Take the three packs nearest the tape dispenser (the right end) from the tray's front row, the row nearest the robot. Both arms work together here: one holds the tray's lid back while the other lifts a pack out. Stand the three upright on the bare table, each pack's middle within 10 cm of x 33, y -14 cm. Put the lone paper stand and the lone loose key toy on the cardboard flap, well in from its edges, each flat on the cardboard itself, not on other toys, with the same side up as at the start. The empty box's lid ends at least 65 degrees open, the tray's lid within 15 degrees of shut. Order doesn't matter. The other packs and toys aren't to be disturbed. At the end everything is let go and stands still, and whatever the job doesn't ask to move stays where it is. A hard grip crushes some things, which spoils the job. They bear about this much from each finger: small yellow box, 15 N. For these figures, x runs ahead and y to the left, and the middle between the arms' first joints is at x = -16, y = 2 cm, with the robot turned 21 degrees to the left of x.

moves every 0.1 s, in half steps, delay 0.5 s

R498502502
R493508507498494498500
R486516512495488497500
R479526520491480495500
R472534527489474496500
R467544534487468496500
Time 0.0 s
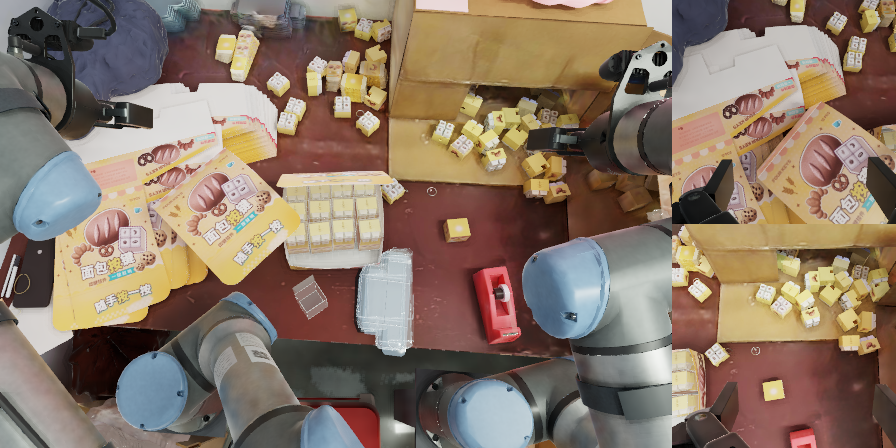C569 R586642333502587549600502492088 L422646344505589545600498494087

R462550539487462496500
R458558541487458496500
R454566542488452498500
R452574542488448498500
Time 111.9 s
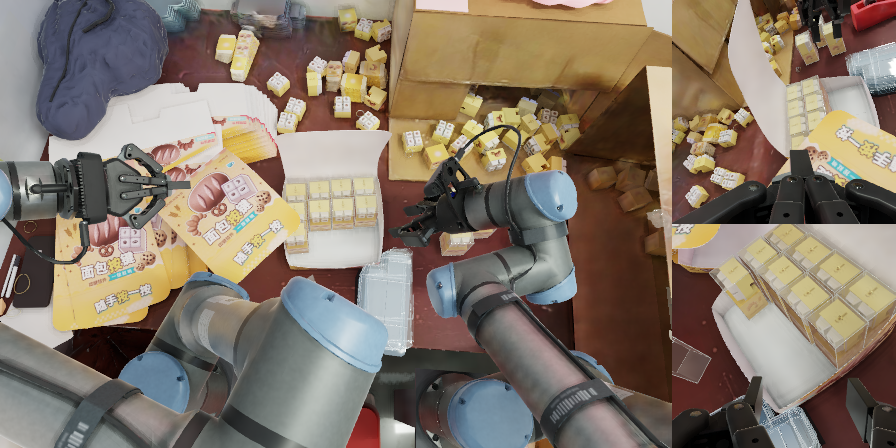C569 R534708328439577516553525581058 L444662325575557533506544411000

R467498487486514502500 L483526493497498492500
R474498490488512502500 L487522494
R474498488490512502500 L487524494497498496500
R474498488488512502500 L487524494497496494500
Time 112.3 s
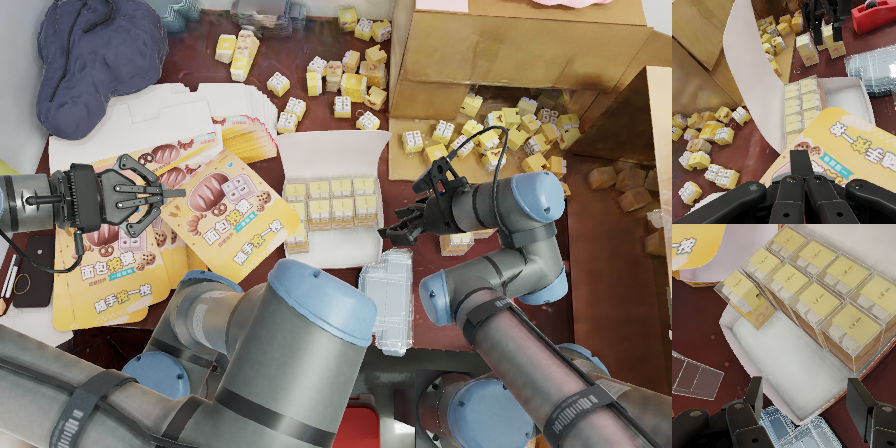C569 R529707327439577516558531575058 L441666324577555533509543410000

R469498485488514502500 L485528492497496492500
R476500490488512502500 L487522494497498494500
R476498490490512502500 L489524496497498496500
R476500488488512502500 L487524496497498494500
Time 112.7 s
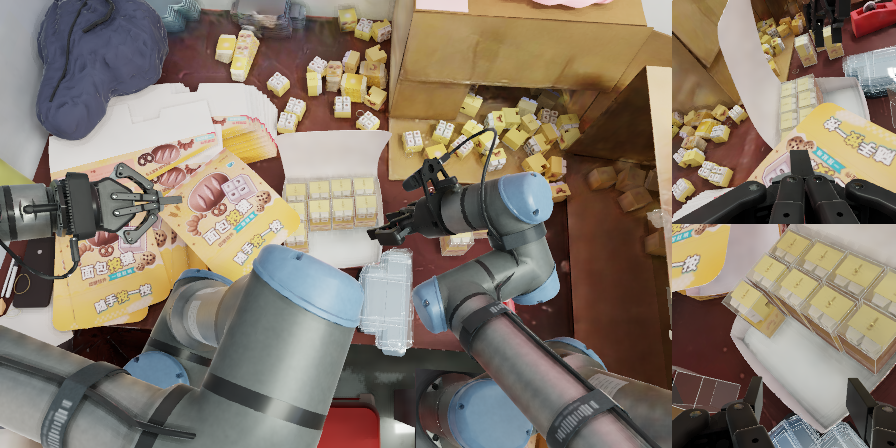C569 R524706325439578515564538567058 L439670322578552533511541409000

R469498485488514502500 L487530496497496492500
R474500488490510504500 L487524496497498494500
R474498488490510502500 L489524496497498496500
R474498488488512502500 L489524496497498494500
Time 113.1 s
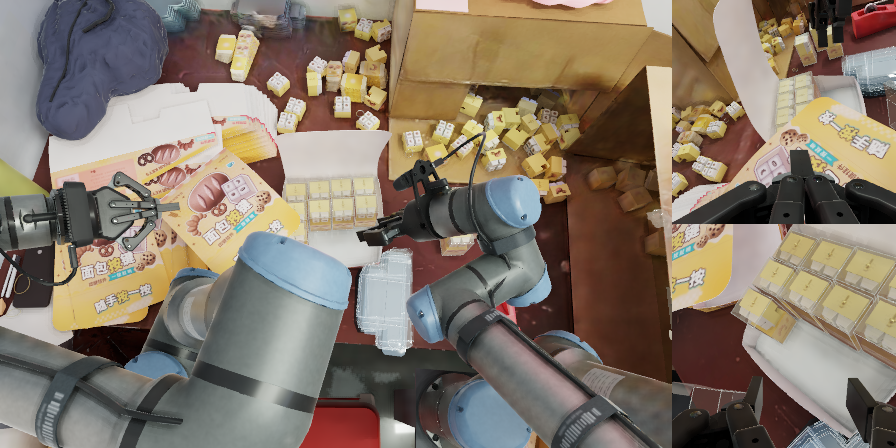C569 R520706323439578514568543559058 L437674321580550534514539409000

R469498485486514502500 L487530496497496494500
R476498490490512502500 L489524496497496494500
R476500490490512502500 L489524496497498496500
R476500488488512502500 L489524496497498494500
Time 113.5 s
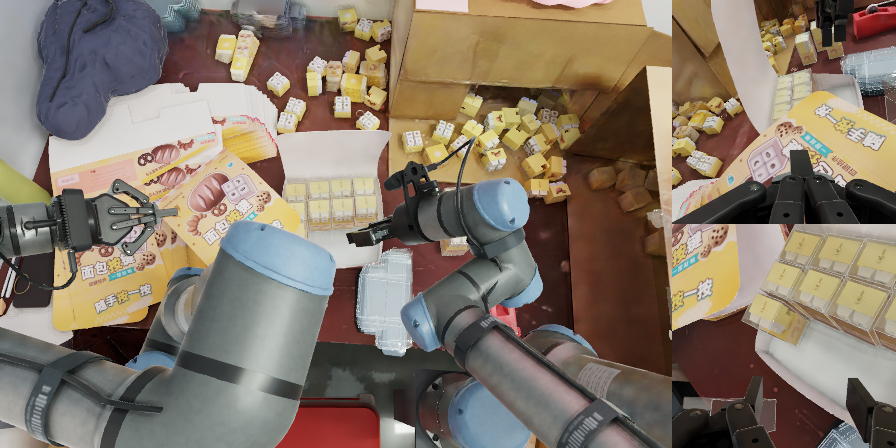C569 R515705321439578514572548551058 L435678321581548534517536408000

R469500485487514504500 L487530496497498494500
R476500488490512502500 L489524496497496494500
R474500488490512502500 L489524496497496494500
R474500488488512502500 L489524496497496494500
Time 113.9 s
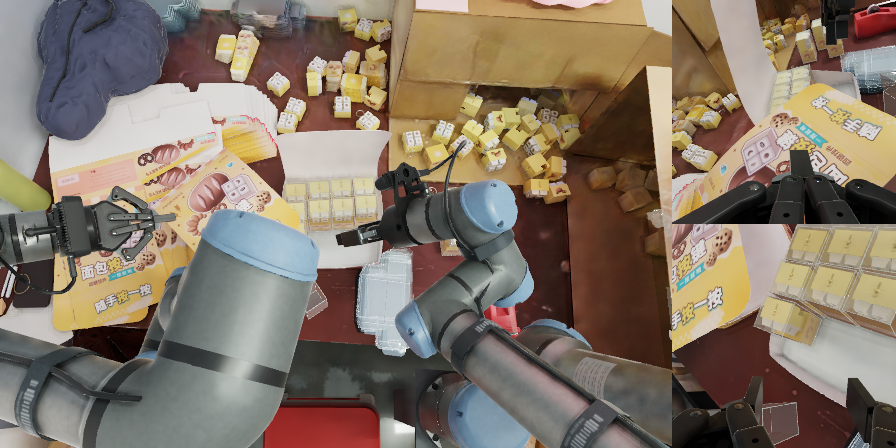C569 R510705320439578513575552541058 L433683320582546534519534408000

R469500487486514502500 L487530496497498492500
R476500490490510502500 L489524496497498494500
R474498490490510502500 L489524496497498494500
R474496488490512504500 L489524496497498494500
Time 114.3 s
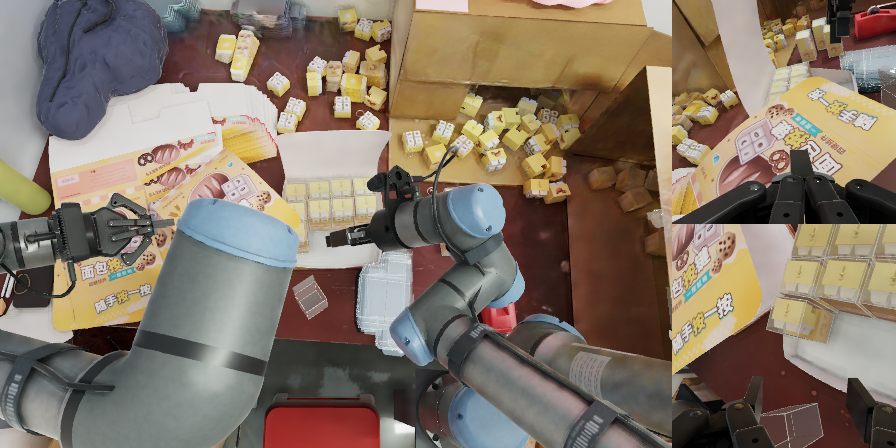C569 R505704318438578513577556531058 L431687319583544535522532408000

R467496487486514502500 L487528496497498494500
R474498488490512502500 L489524496497498494500
R474500490488512502500 L489524496497496496500
R474500488490512502500 L489526496497496494500
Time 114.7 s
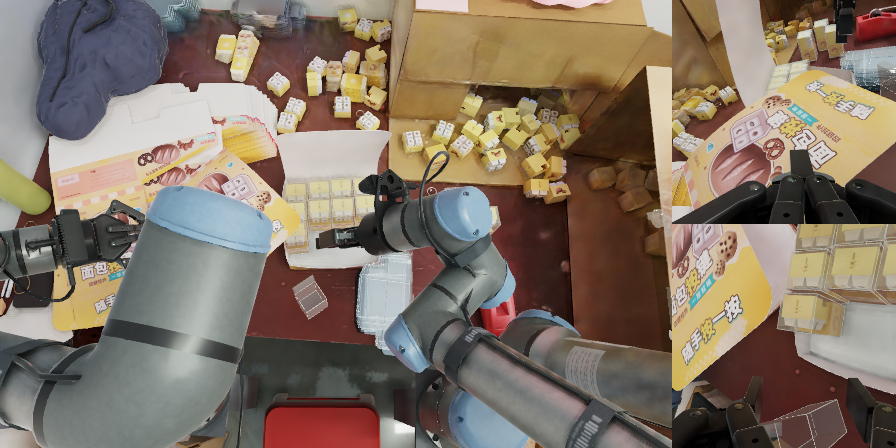C569 R501704316439578512578558522058 L429692318584542535524529407000

R471500487486514502500 L487528496497496494500
R474498488490510502500 L489524496497498494500
R474496490490512504500 L491524495497498494500
R472496490490512502500 L489526496497498494500
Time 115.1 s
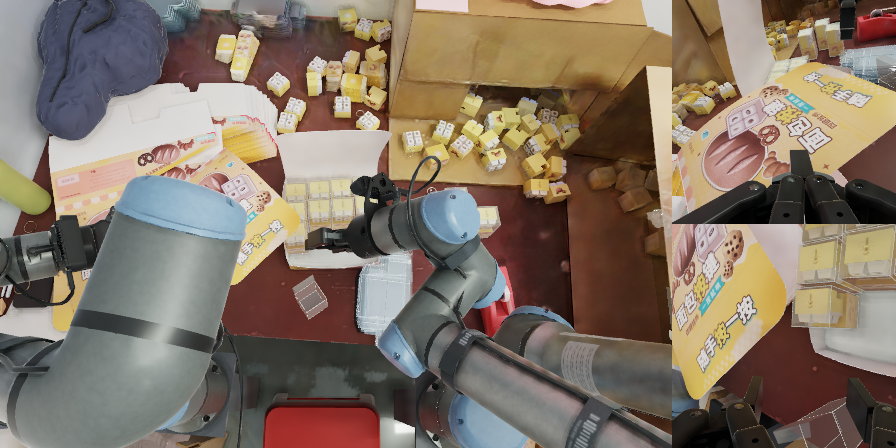C569 R495703313438578511579561511058 L426696318585540535526527407000

R469496487486514502500 L487528496497498492500
R474500490488512502500 L489522496497498494500
R476500488490512502500 L493524495497496494500
R472498490490512502500 L493526497497496494500
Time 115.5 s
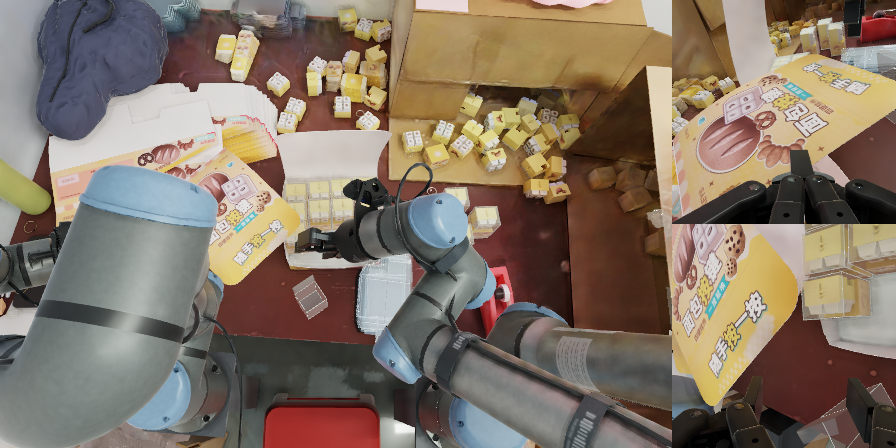C569 R491703312438578510578562501058 L425700317585538536529525407000

R469498487488514502500 L491530497497496492500
R474498490488512502500 L494524499497498494500
R474498488490512504500 L498524498497498496500
R474498488488512502500 L502522500497498496500
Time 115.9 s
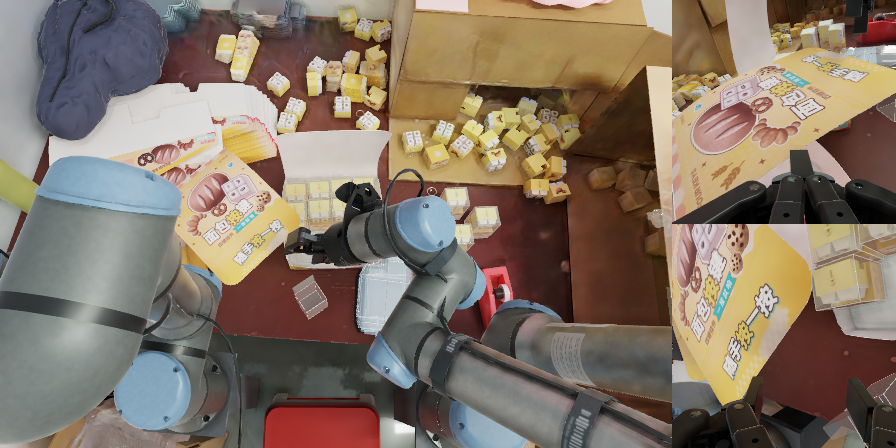C569 R486702309438578510577563490058 L422705316586535537531521407000

R469498487488514502500 L504524501497498494500
R476500490488510502500 L502520502
R474500490490510502500 L503516504
R472498488488512504500 L505514503
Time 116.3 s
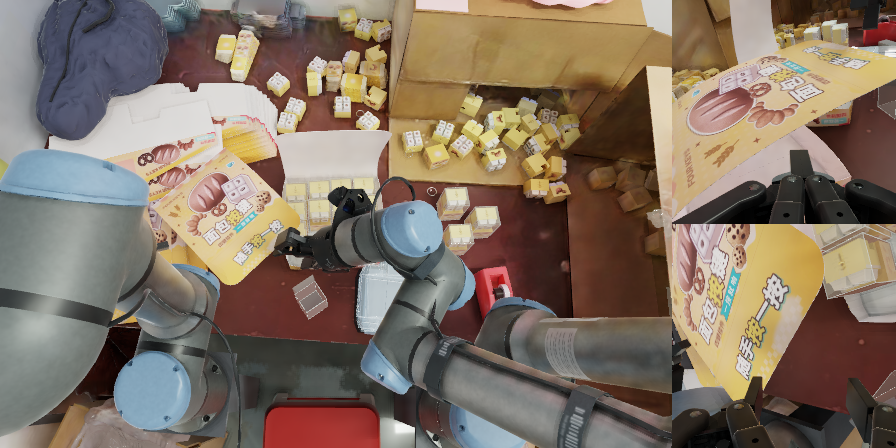C569 R481702307437577510575563479058 L421710316587533538533519407000

R467496487488514502500 L509512503
R474498490490512502500 L507512503
R474498490490512502500 L509510503
R474500488488512502500 L509512505
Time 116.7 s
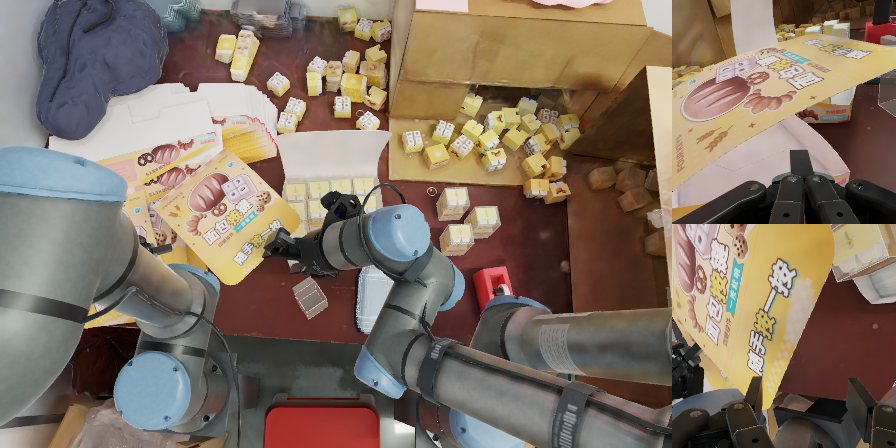C569 R476701306437577509572562469058 L421714316587531538534516408000

R467498487487514504500 L511512504
R474498490490512502500 L509510505
R474504492490512502500 L511510506
R473508494488512502500 L515512508
